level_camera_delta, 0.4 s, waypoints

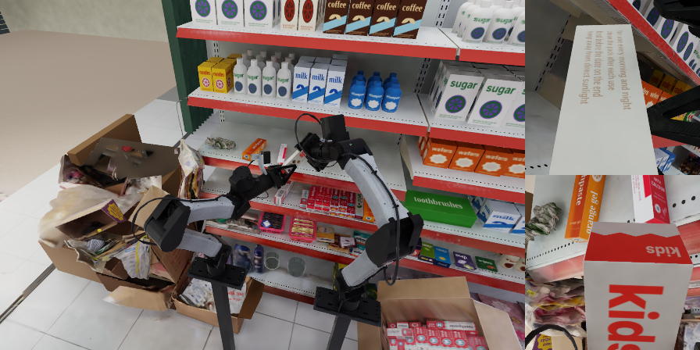R 140 523 830, -39 51 77, 66 73 -16, 66. L 98 578 826, 85 -29 43, 27 -46 -85, 28. Camera 914, 0 60 80, 100 0 0

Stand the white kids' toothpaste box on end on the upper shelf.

R490525518495501501499 L500500500500500500494
